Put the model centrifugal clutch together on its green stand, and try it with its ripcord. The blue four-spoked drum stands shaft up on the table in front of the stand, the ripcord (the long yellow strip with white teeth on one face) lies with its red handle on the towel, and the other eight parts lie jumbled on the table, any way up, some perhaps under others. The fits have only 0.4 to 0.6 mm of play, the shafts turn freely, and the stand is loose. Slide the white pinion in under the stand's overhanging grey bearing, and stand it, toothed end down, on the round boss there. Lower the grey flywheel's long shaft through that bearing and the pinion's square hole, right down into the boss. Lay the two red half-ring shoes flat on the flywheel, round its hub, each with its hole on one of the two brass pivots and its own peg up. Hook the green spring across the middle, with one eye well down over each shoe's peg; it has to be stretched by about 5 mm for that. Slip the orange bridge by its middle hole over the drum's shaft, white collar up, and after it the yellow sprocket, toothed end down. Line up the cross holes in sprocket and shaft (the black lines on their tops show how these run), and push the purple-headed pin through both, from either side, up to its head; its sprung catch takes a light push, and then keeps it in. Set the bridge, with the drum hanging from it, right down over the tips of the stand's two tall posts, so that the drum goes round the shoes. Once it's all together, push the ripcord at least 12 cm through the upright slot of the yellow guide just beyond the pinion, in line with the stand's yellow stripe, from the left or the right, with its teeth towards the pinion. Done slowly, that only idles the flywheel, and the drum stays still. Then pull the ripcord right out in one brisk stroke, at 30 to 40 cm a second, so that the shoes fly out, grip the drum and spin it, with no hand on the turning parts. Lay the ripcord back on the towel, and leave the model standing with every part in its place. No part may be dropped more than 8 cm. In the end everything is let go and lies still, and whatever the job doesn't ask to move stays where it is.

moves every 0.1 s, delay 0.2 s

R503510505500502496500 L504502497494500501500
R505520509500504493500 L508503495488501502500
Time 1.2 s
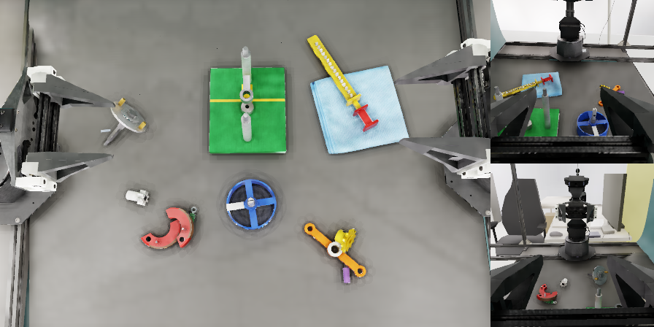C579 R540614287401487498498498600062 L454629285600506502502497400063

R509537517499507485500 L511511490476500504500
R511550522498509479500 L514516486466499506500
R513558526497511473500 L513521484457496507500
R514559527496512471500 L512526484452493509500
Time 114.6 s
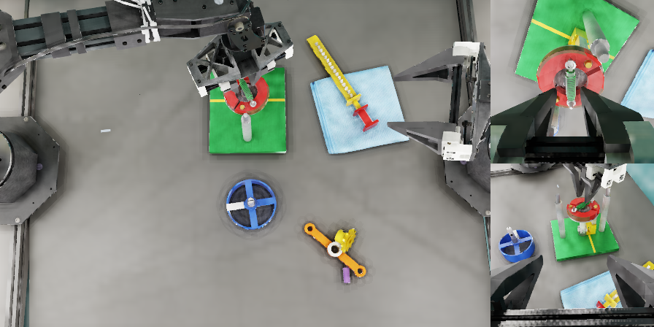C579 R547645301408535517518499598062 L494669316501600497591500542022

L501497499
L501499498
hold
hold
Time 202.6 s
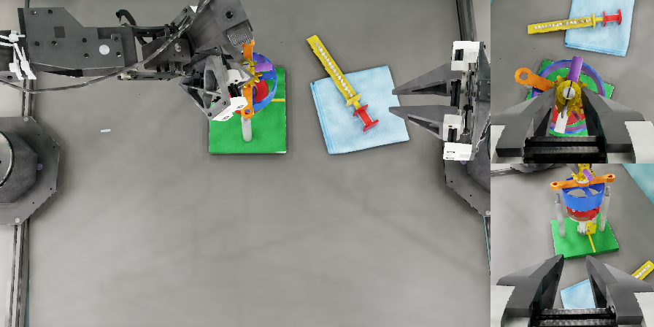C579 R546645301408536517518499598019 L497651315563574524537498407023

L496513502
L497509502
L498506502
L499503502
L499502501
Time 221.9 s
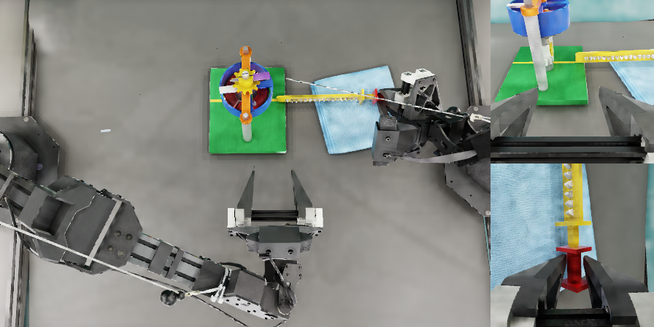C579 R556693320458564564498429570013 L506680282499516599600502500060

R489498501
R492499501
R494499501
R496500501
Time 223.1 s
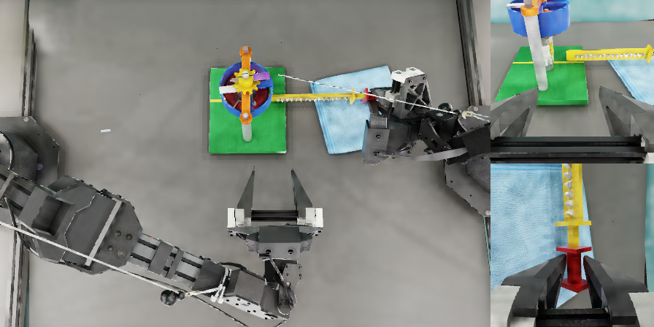C579 R552693320457564564499429570013 L506680282499516599600502500060

hold
R498499500
R497500500
R494499500500501501490
R493500500
R491499500
R492499500
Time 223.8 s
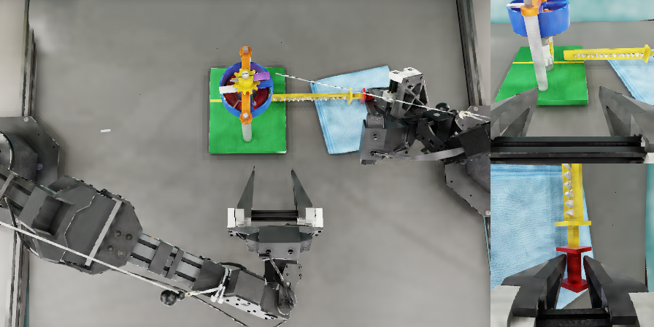C579 R550693320457564564500429571013 L506680282499516599600502500060

R492499500
R494500500
R494500501
R495500501
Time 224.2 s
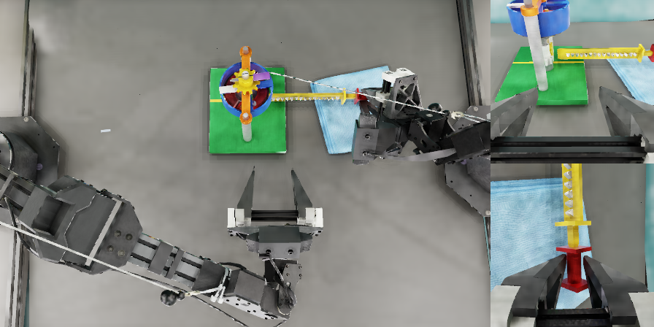C579 R547693320457564564500429571013 L506680282499516599600502500060

R494500501
R495500500
R496500500
R496500500
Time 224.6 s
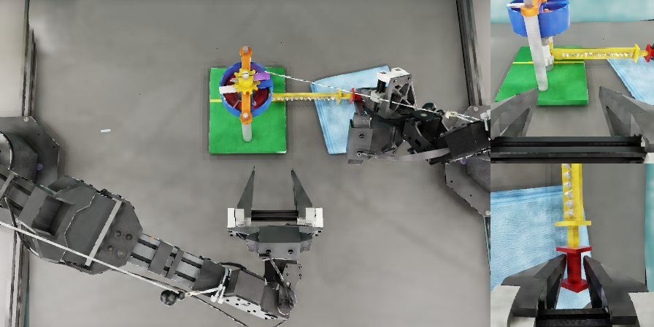C579 R545693320457564564500429571013 L506680282499516599600502500060

R496499500
R498500500
hold
hold
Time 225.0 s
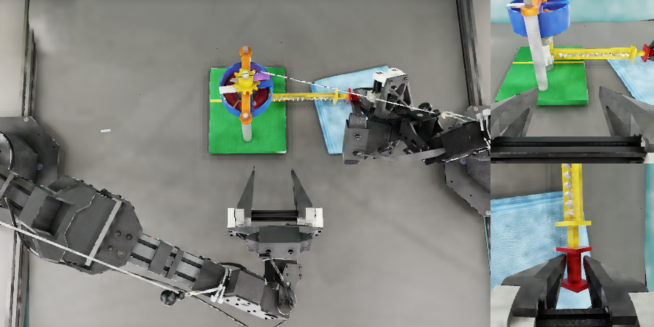C579 R544693320457564564500429571013 L506680282499516599600502500060

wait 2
R499499500
R498500501
R496500501
R494500500
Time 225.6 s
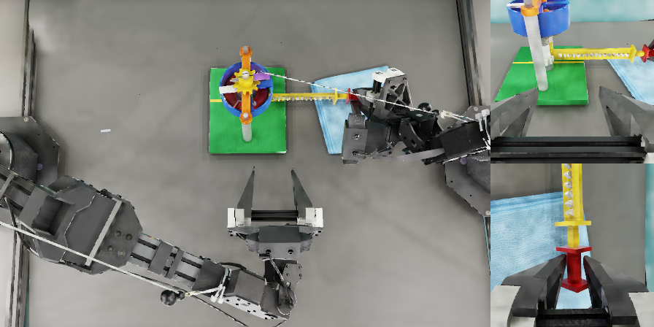C579 R543693320457564564500429570013 L506680282499516599600502500060

R492500500
R491500500
R491501500501499500490
R491501500
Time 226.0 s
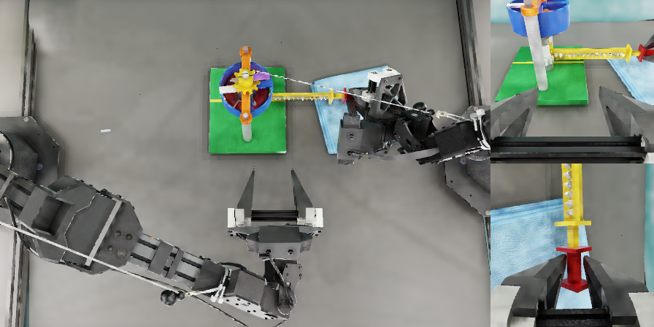C579 R541693320457564564500429570013 L506680282499516599600502500060

R492500500
R491499501
R493499500
R496500500
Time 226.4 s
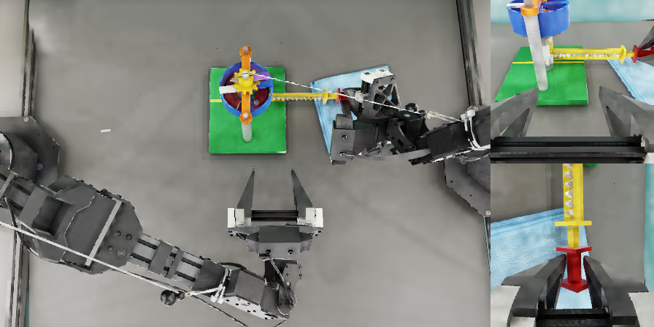C579 R539693321457563565500428570013 L506680282499516599600502500060

R498500500
hold
hold
hold
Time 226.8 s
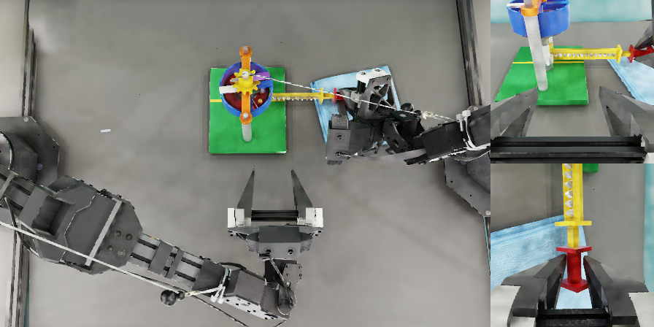C579 R537693321457563565500428570013 L506680282499516599600502500060

hold
R498500500
R496500500
R492500500
R490500500
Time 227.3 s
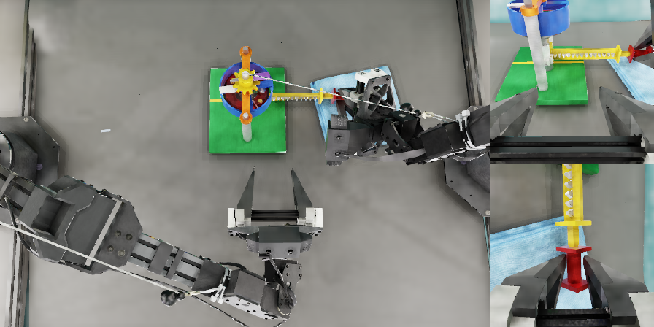C579 R536693321457563565500428570013 L506680282499516599600502500060

R487500499
R485500500
R483500500
R483499499
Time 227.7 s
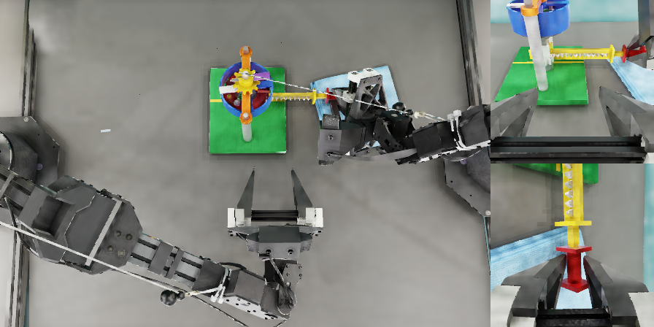C579 R532693321457563565499428570013 L506680282499516599600502500060

R483499500500500499490
R483499499
R483499500
R483500500
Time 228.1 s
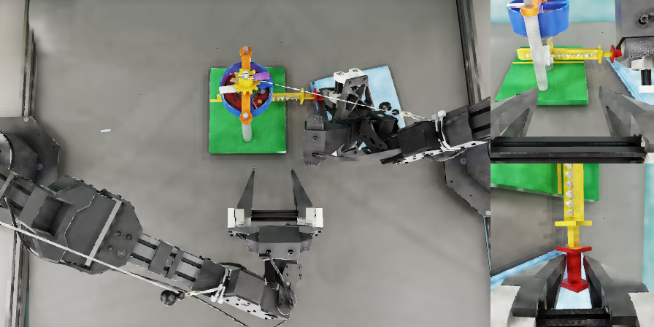C579 R527693321457563565499428569013 L506680282499516599600502500060

R483500499
R483499499
R483499499
R482499499
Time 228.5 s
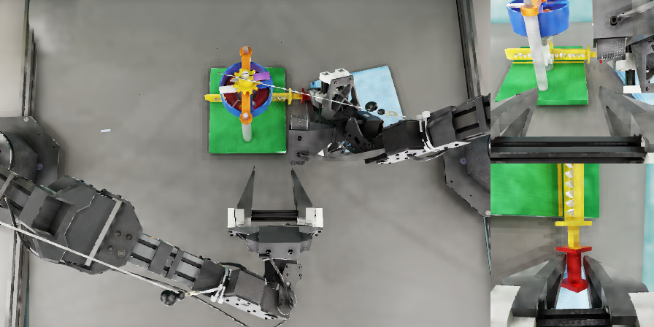C579 R521693321458563565499428569013 L506680282499516599600502500060

R483499500
R482499499
R483499499
R484498500
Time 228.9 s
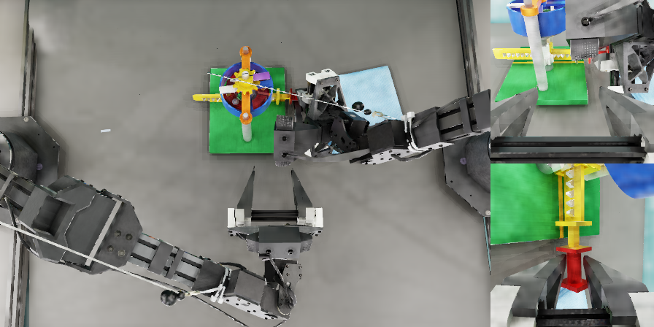C579 R516693321458563565499428569013 L506680282499516599600502500060

R486499499
R487499499
R489499499
R492499500
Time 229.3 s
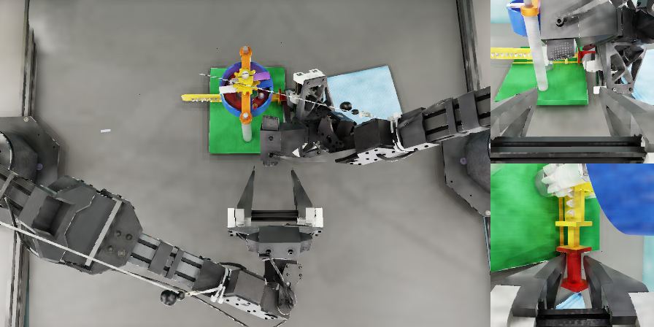C579 R511693321458563565499428569013 L506680282499516599600502500060

R494498500
R496499499
R497499499
R498500499
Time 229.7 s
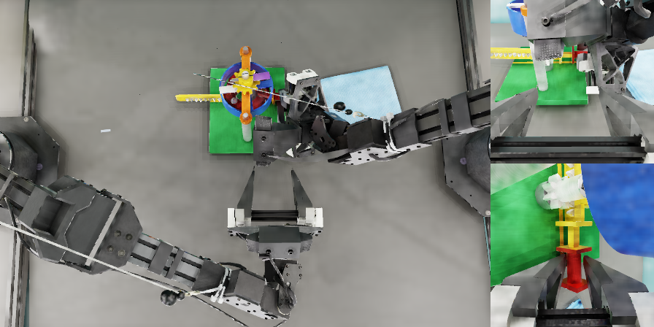C579 R509693321458563565499428569013 L506680282499516599600502500060

R498499499
hold
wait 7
R536498501
R572496500500499501490
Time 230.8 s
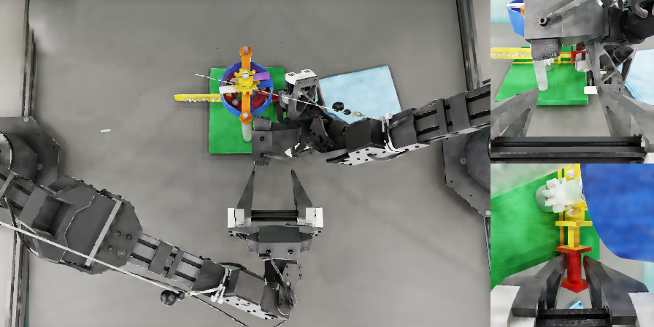C579 R508693321458563565499428569013 L506680282499516599600502500060

R598498501
R603501500
R601502500
R599502501
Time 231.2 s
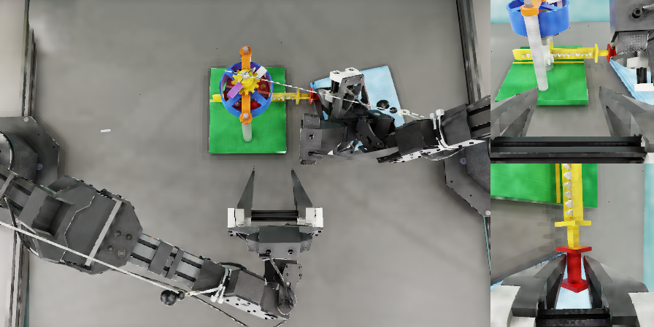C579 R535692321456563564500429570013 L506680282499516599600502500060

R563502501501499498490
R530503501
R510502501
R507502501
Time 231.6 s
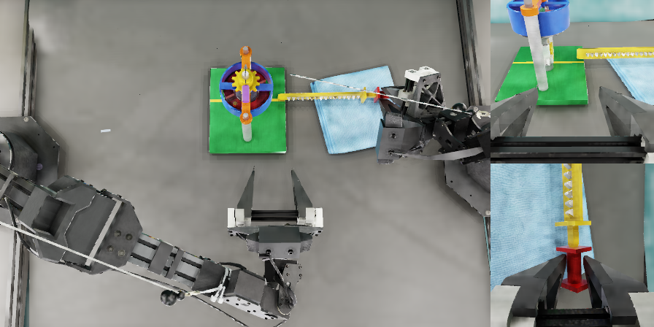C579 R558693321456563564499429570013 L506680282499516599600502500060

R506502501
R506502501
R506502501
R505502501
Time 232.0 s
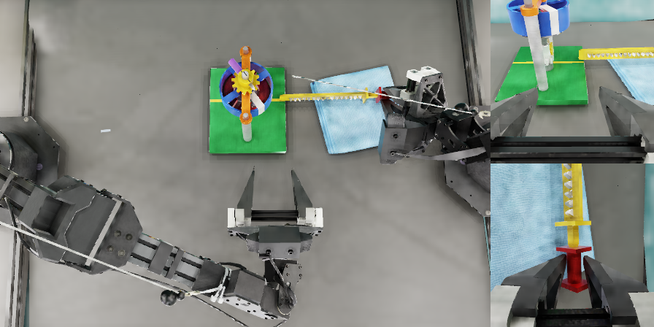C579 R558693321456563564499429570013 L506680282499516599600502500060

R503501500
hold
hold
hold
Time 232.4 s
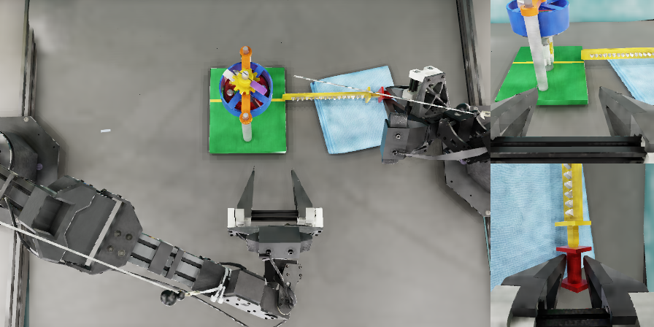C579 R559693321457563564499428570013 L506680282499516599600502500060

hold
hold
hold
hold
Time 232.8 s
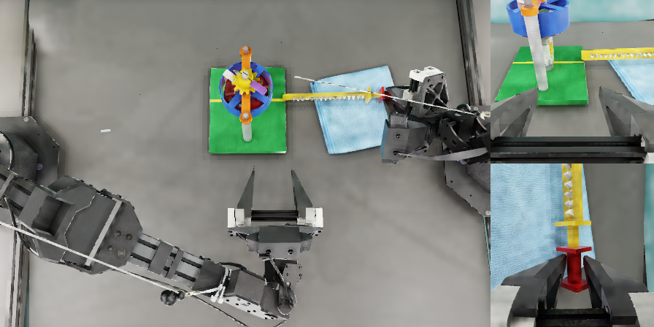C579 R559693321457563564499428570013 L506680282499516599600502500060

hold
hold
R497496500499500501490 L497496499497502504500
R494491499 L494491498494504508500
R496487500497504502490 L487483496488508517500
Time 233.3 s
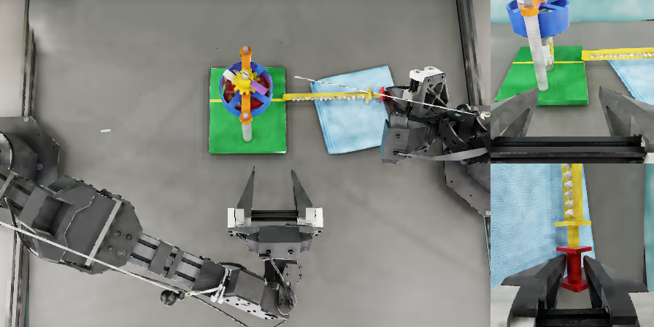C579 R559693321457563564498428570013 L506680282499516599600503500060

R498486501496508502490 L483477494483511523500
R497488499490515503490 L476473492478516527500
R497492496485521503490 L472473490475519527500
R494495491478528506490 L469472491473521525500
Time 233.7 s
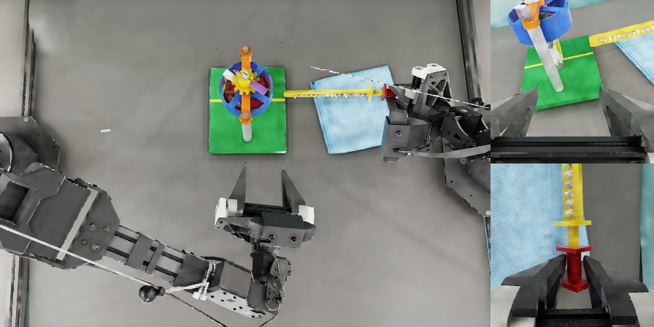C579 R560689321462566564501431572013 L500675282504534594595529486060

R493498488475532508490 L468472495472522522500
R489499484472537513490 L468473494472524518500
R487499483471540515490 L467472492472526514500
R484498483471541520490 L468473491473528509500
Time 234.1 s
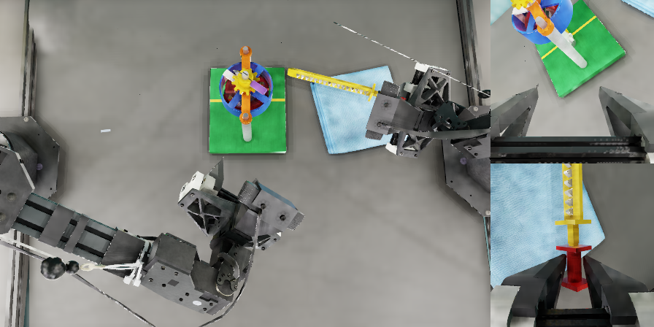C579 R560689318478579557528449581013 L491667280512562578577544454060

R483497483472543523490 L467473489473529506500
R486498483476542525490 L468474489475530501500
R490499485480541526490 L468473490477529497500
R487498486485535525490 L468474489480529492500
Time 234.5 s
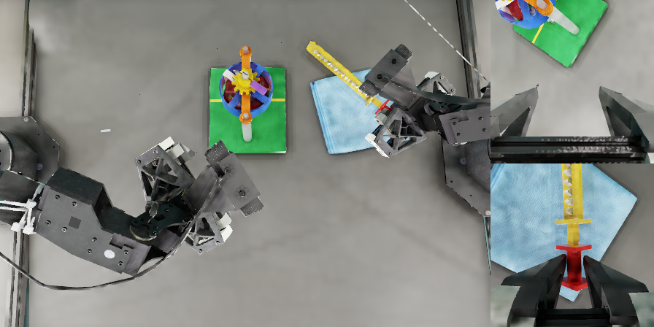C579 R558691311485592537574486565013 L479656277525584547548532418060

R486496488488530524490 L469474488481530488500
R486496489492524522490 L469474488485529483500
R487495491495520520490 L470474488487527480500
R491498493498517516490 L473476488490523479500
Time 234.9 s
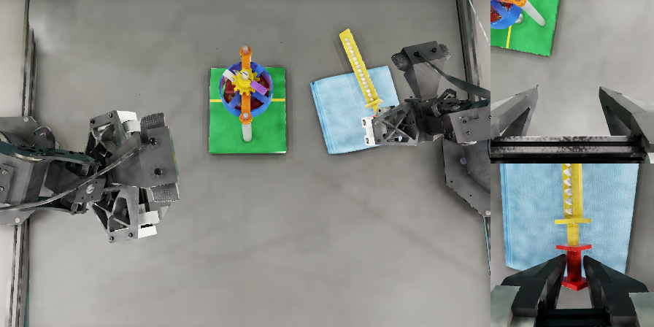C579 R555691307474592530595520523013 L467645273546587514515508401060

R493500495500515513490 L476478490493520478500
R492500495501513513490 L484485492495514483500
R493499495502513513490 L491492493497509488500
R492497494502514515490 L498499495498504495500
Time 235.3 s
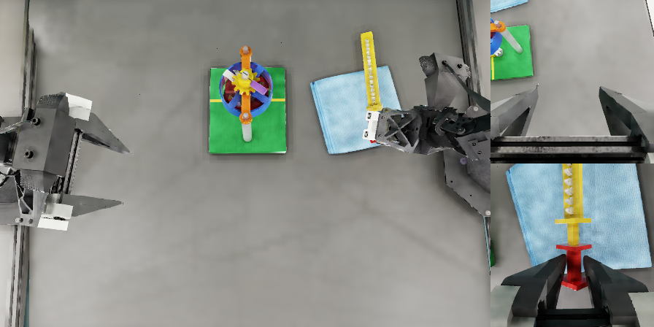C579 R553691304464587535592539497013 L457634271569572490486499401060

R491496494503514515490 L502504495
R487495493504515516490 L505506496
R482494492504515517490 L505506496
R482497499504512514490 L505506496
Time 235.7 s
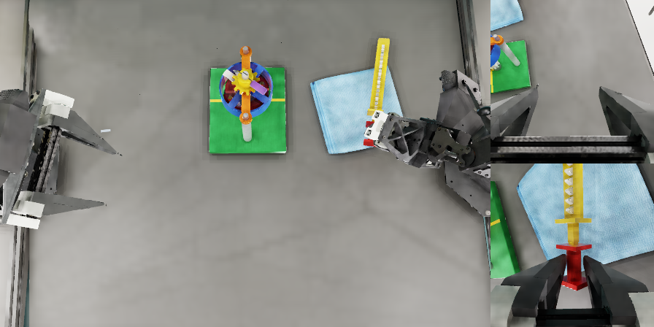C579 R551690302458579545580556477013 L454632270574566485481499402060

R482501506504509511490 L505506496
R485508511503505506490 L504505497
R486511512 L503503498
R488511510501499500490 L502502499
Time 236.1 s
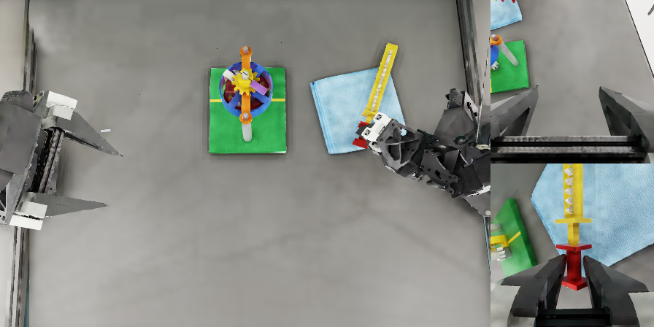C579 R547691303454570555566568468013 L455632269574566485481499402060

R491509507
R494506504
R496504502
R497502501
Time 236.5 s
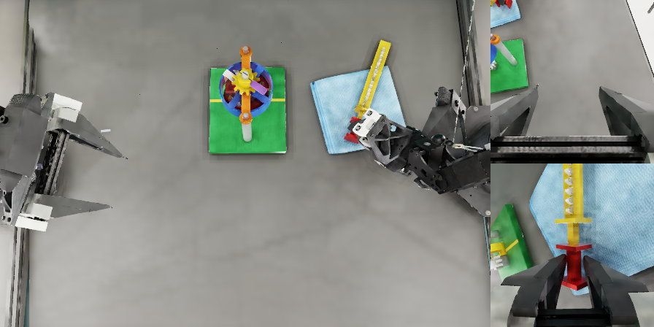C579 R545695306454569556565569468013 L455633269573567485481498402060

R498500501
R498499501
R498499501
R498499501
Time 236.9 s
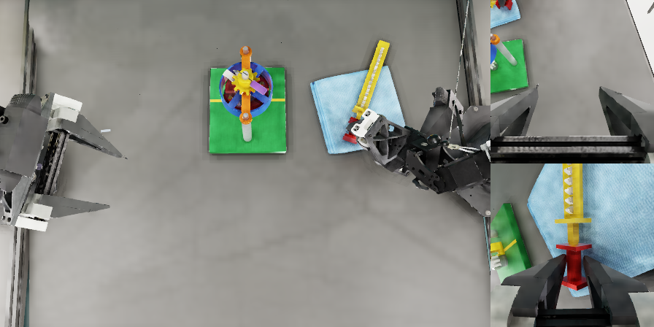C579 R545696306454569555565569469013 L455633269573567485481499402060

R498499501
R498499501
R498499501
hold
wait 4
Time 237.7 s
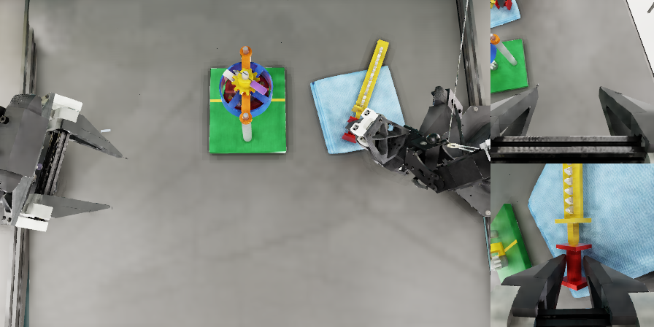C579 R544696306454569555565569469013 L455633269573567485481499402060

R500500499500500500514
R500499499500500500511
R499499500500500500508
hold
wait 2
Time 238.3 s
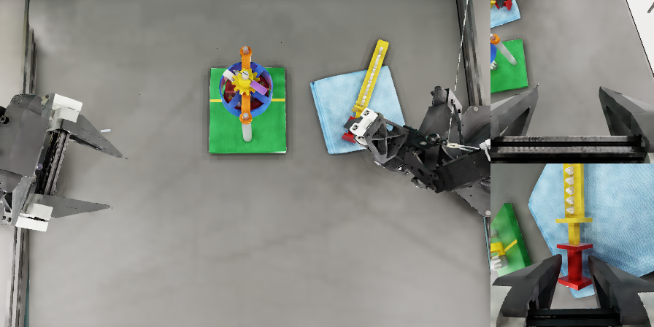C579 R544696306454569556566569469023 L455633269573567485481499402060

R503497498
R506495497501499500500
R508489491500498501500
R510485486
R502478480497492504500
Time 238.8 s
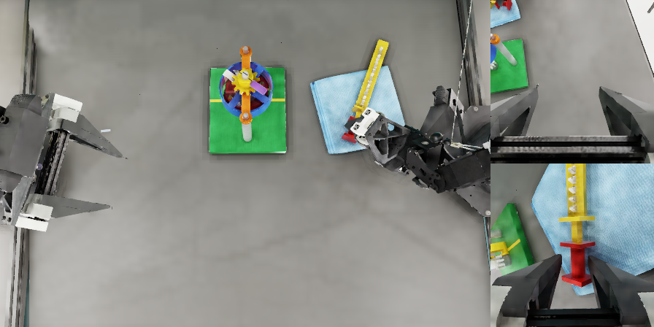C579 R544694305453569555565570468023 L455633269573567485481499402060

R495473477494486506500
R480463477494476511500
R469455477496469514500
R462444476503462515500
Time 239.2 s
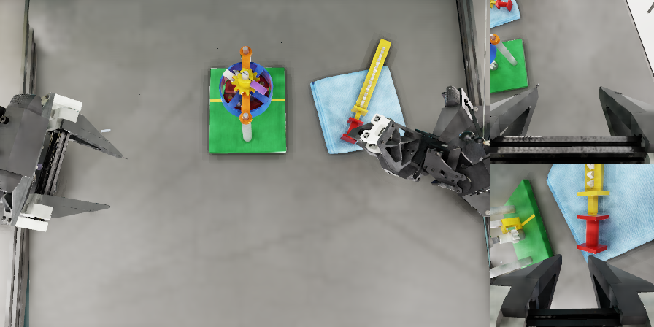C579 R542683297439567542563573475023 L455633269573567485481499402060

R461436473511457515500
R469438470519455512500
R478445471526455508500
R488454473532457504500
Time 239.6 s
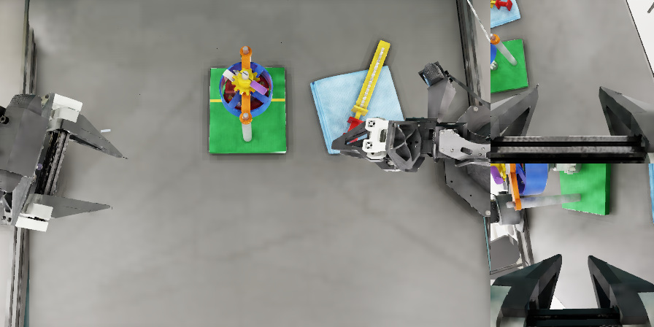C579 R529663288415552511553584512023 L455633269573567485481499402060

R494458474535459502500
R501461475538461500500
R506464474542461499500
R511467479544463499500
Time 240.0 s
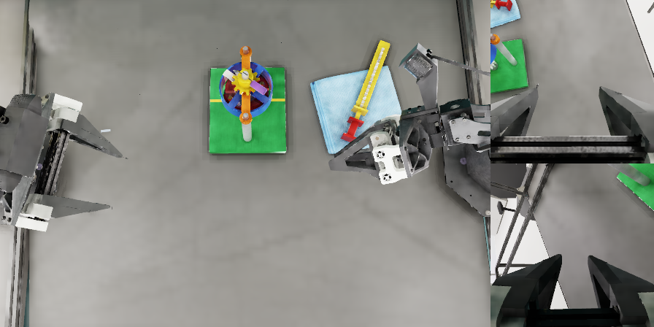C579 R526648279414549485529570565023 L455633269573567485481499402060

R514470481544465498500
R517473485540470498500
R518476487537474499500
R514481492527481500500
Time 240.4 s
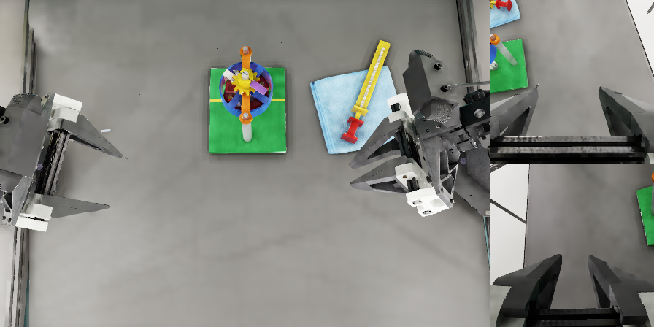C579 R532638272424562479494525597023 L455633269573567485481499402060

R510486495518487500500
R504491498509494500500
R500494497503497500500
R498496497
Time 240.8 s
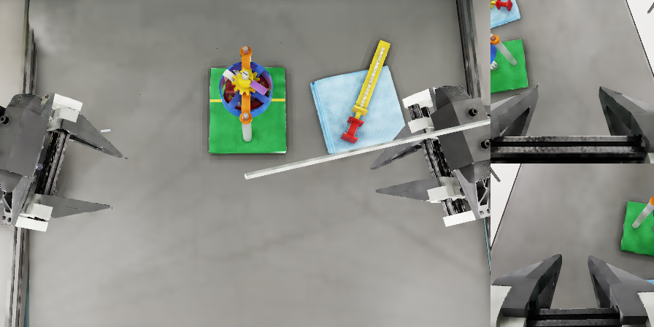C579 R536634271428567483476499597023 L455633269573567485481499402060

R497495497
R497496497
R497496497
R498498498
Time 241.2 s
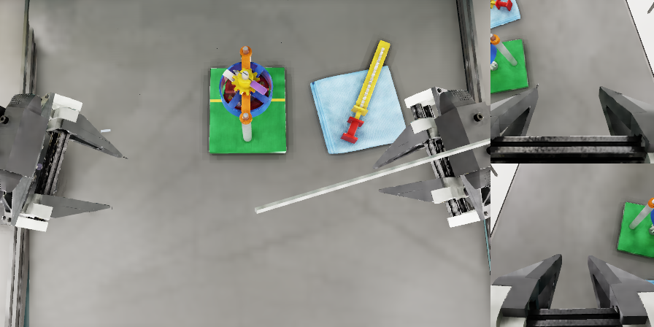C579 R536634271428567482474498597023 L455633269573567485481499402060

R498499498
R499499498
hold
hold
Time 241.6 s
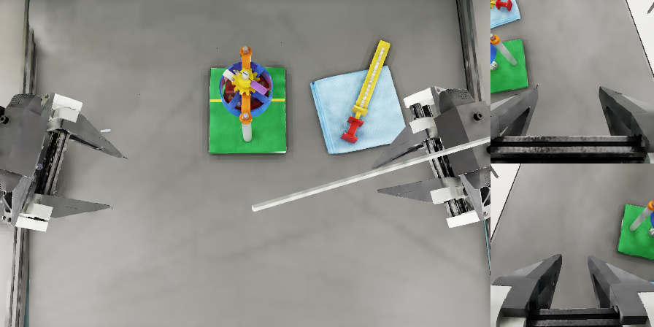C579 R536633270428567482474498597023 L455633269573567485481499402060

hold
hold
hold
hold
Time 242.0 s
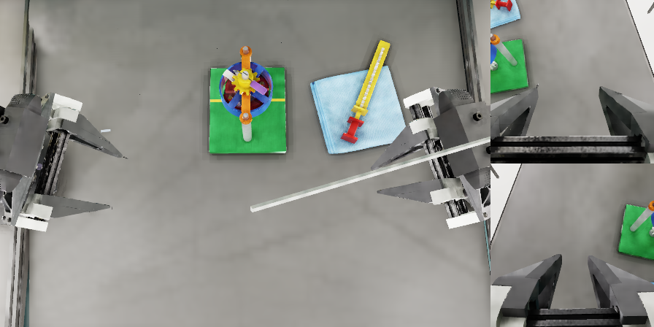C579 R536633270428567482474499597023 L455633269573567485481499402060

hold
hold
hold
hold
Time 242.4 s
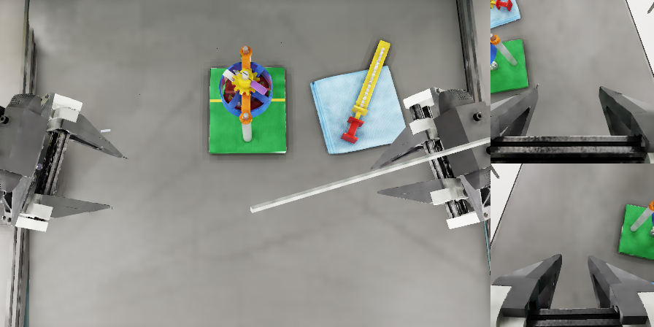C579 R536633270428567482474499597023 L455633269573567485481499402060

hold
hold
hold
hold
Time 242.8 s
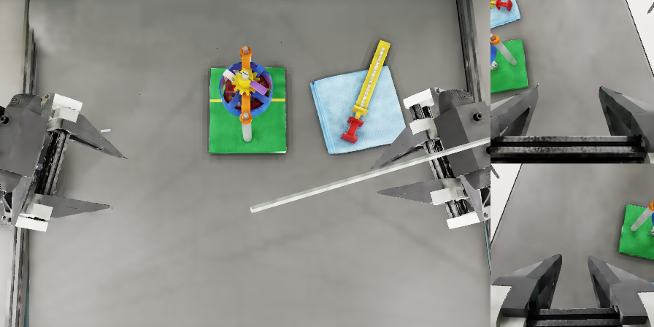C579 R536633270428567482474499597023 L455633269573567485481499402060

done
